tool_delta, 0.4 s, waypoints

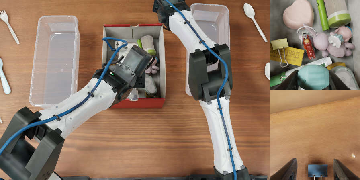R 128 875 629, 16 69 71, 97 1 -23, 43. L -12 815 322, 11 85 52, 99 -11 -4, 34. Camera 906, 0 95 31, 100 0 0

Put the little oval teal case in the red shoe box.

R483504510499497499501 L484496519503495501466
